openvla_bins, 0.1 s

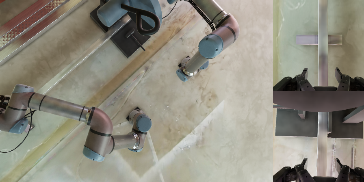R 62 -653 1140, -30 0 95, -67 -71 -21, 72. L -722 119 941, -24 0 97, -67 -73 -16, 71. Camera 1287, 23 0 -97

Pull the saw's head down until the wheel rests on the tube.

142 138 113 130 114 123 210 141 130 120 128 128 128 210
